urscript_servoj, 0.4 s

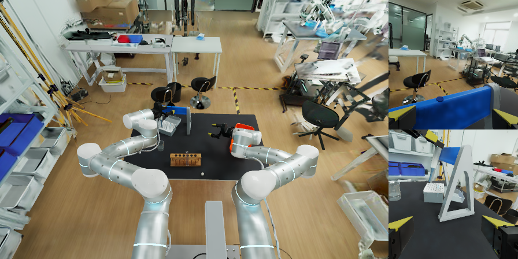R joints -83 63 -32 117 30 84 -57, 823 -100 163, 42 86 -30, 90 -42 8, 85. L joints 86 68 24 108 1 89 1, 929 239 278, 69 -64 -34, -63 -76 16, 85. Camera -80 48 1269, 63 -1 -77, 1 -100 2
servoj([-1.4487, 1.1076, -0.5622, 2.0336, 0.5272, 1.4619, -0.9918]) # right
rq_move(0) # right
servoj([1.5032, 1.1908, 0.4159, 1.8783, 0.0116, 1.5529, 0.0207]) # left
rq_move(0) # left

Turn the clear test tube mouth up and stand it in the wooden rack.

servoj([-1.4599, 1.0720, -0.6691, 2.1646, 0.8704, 1.3066, -1.3835]) # right
